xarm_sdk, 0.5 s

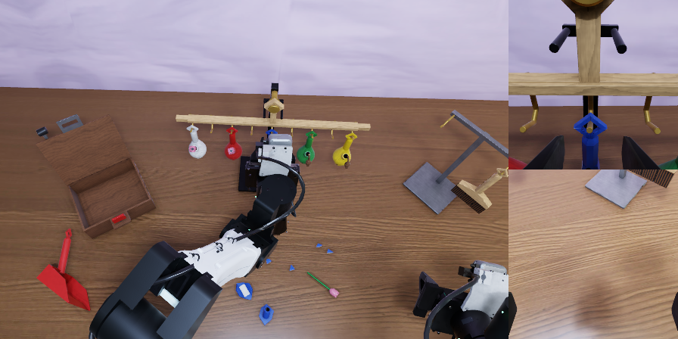R 203 -299 184, 76 -15 -63, -20 -98 0, 96. L 477 15 202, 99 -3 -11, -3 -100 0, 40. Camera 66 59 849, 47 -1 -88, 1 -100 2
right.set_servo_cartesian([202.9, -299.1, 184.0, -179.7, -51.2, -11.7])
right.set_gripper_position(846)
left.set_servo_cartesian([476.9, 14.5, 201.7, 179.6, -83.9, -1.5])
left.set_gripper_position(350)

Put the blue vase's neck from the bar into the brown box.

right.set_servo_cartesian([202.8, -298.8, 183.7, -179.6, -51.1, -11.8])
left.set_servo_cartesian([501.0, 15.3, 196.9, 184.0, -83.0, -6.3])
left.set_gripper_position(352)
